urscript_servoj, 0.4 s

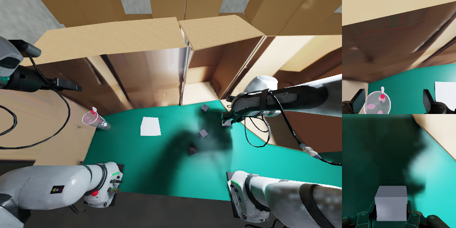R joints -1 0 7 -153 5 143 10, 365 -365 60, -18 2 -98, -14 -99 0, 47. L joints 3 -64 8 -160 3 123 6, 347 460 392, 48 -1 -88, 0 -100 1, 89. Camera 84 3 708, 45 5 -89, 6 -100 -2
servoj([-0.0115, 0.0065, 0.1155, -2.6710, 0.0859, 2.4951, 0.1682]) # right
rq_move(121) # right
servoj([0.0437, -1.1180, 0.1324, -2.7865, 0.0586, 2.1524, 0.0966]) # left
rq_move(2) # left

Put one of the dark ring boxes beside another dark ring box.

servoj([0.2214, -0.3043, 0.2655, -2.8787, 0.1562, 2.3910, -0.0186]) # right
rq_move(0) # left
